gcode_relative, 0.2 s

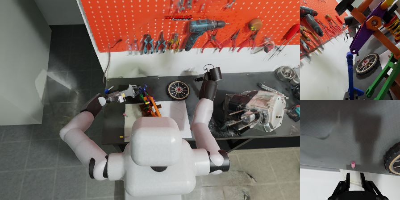R 619 -349 58, 49 11 -87, -22 98 0, 23. L 531 72 109, 35 -94 -4, -73 -24 -64, 10. Camera -117 42 1152, 47 -3 -88, -5 -100 1

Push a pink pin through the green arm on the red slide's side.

T1 G91 G1 X0.0 Y0.0 Z0.0 A0.0 B0.0 C0.0 S24.0
T2 G91 G1 X0.0 Y0.0 Z0.0 A0.0 B0.0 C0.0 S0.0
